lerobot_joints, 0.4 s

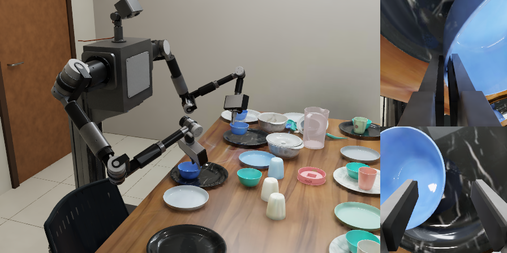R joints 142 -71 -143 -93 69 86 2, 388 -51 95, -1 50 -87, 83 -48 -28, 36. L joints -102 -67 68 -98 -52 123 -55, 397 576 91, -2 -50 -87, 84 -48 26, 2. Camera 946 -1679 907, -32 88 -34, 94 34 0
{"right_j1.pos": 141.7, "right_j2.pos": -71.5, "right_j3.pos": -142.5, "right_j4.pos": -93.3, "right_j5.pos": 69.2, "right_j6.pos": 86.2, "right_j7.pos": 1.7, "right_grip.pos": 44, "left_j1.pos": -101.9, "left_j2.pos": -67.1, "left_j3.pos": 67.7, "left_j4.pos": -97.6, "left_j5.pos": -51.9, "left_j6.pos": 123.5, "left_j7.pos": -54.9, "left_grip.pos": 3}

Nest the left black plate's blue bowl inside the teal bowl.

{"right_j1.pos": 141.9, "right_j2.pos": -71.7, "right_j3.pos": -142.5, "right_j4.pos": -93.1, "right_j5.pos": 69.1, "right_j6.pos": 86.2, "right_j7.pos": 1.7, "right_grip.pos": 43, "left_j1.pos": -106.4, "left_j2.pos": -70.0, "left_j3.pos": 75.4, "left_j4.pos": -93.3, "left_j5.pos": -53.0, "left_j6.pos": 119.6, "left_j7.pos": -56.7, "left_grip.pos": 0}
